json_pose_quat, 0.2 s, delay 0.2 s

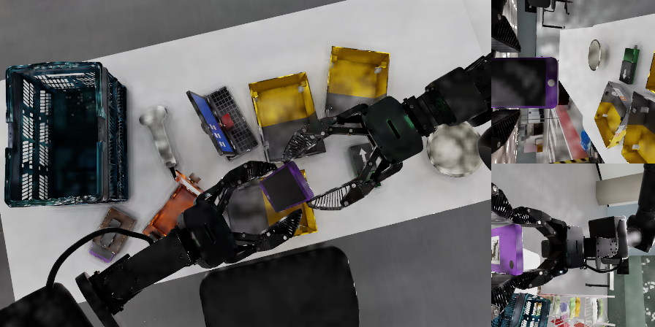R 396 -53 385, -23 94 -26, 97 24 0, 58. L 388 -32 351, 23 -90 -38, 97 25 0, 67. Camera 384 24 853, 11 -2 -99, -25 -97 -1
{"right": {"position": [0.396, -0.053, 0.385], "rotation": [0.479, -0.490, -0.626, -0.372], "gripper": 0.058}, "left": {"position": [0.388, -0.032, 0.351], "rotation": [0.441, 0.508, 0.656, -0.342], "gripper": 0.067}}

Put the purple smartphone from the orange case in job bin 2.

{"right": {"position": [0.397, -0.053, 0.386], "gripper": 0.017}, "left": {"position": [0.391, -0.030, 0.349], "rotation": [0.442, 0.507, 0.659, -0.337], "gripper": 0.072}}
